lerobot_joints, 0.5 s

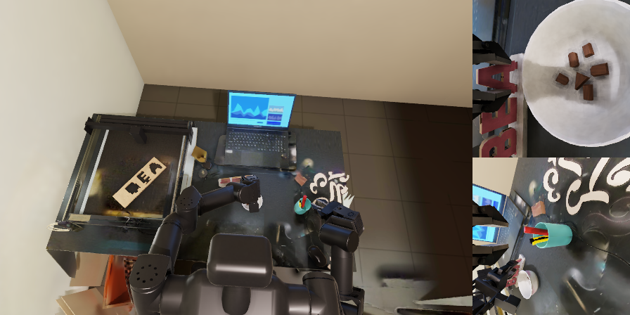R joints 13 -25 -17 -131 -158 -61 -74, 377 -340 206, 51 42 -75, -62 78 2, 26. L joints -55 1 -92 -54 -66 -4 -60, 523 -33 48, 50 10 -86, -20 98 -1, 39. Camera 55 17 1363, 41 1 -91, 8 -100 2
{"right_j1.pos": 13.3, "right_j2.pos": -25.4, "right_j3.pos": -17.0, "right_j4.pos": -130.9, "right_j5.pos": -157.7, "right_j6.pos": -61.4, "right_j7.pos": -74.4, "right_grip.pos": 25, "left_j1.pos": -55.0, "left_j2.pos": 1.2, "left_j3.pos": -91.6, "left_j4.pos": -54.0, "left_j5.pos": -65.7, "left_j6.pos": -4.0, "left_j7.pos": -60.3, "left_grip.pos": 37}

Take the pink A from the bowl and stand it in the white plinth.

{"right_j1.pos": 13.3, "right_j2.pos": -25.4, "right_j3.pos": -17.0, "right_j4.pos": -130.9, "right_j5.pos": -157.7, "right_j6.pos": -61.4, "right_j7.pos": -74.4, "right_grip.pos": 24, "left_j1.pos": -54.8, "left_j2.pos": 3.4, "left_j3.pos": -91.5, "left_j4.pos": -56.7, "left_j5.pos": -65.9, "left_j6.pos": -3.6, "left_j7.pos": -60.8, "left_grip.pos": 0}
